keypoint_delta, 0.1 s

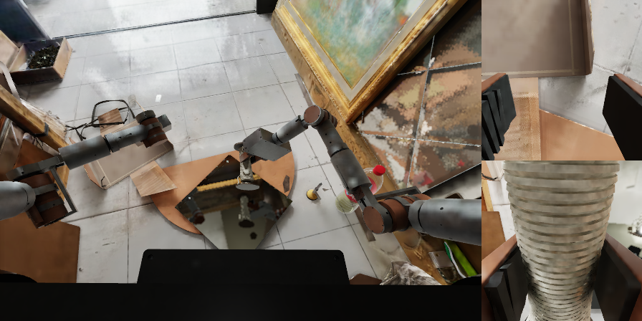R 15 700 437, -65 75 -5, 74 65 13, 32. L -371 757 589, -29 86 41, 81 -1 59, 52. Base. Camera 959, -1 85 53, 100 1 0

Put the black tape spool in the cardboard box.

R500500500524521505476478496 L500500500504500503496500497 B507493498
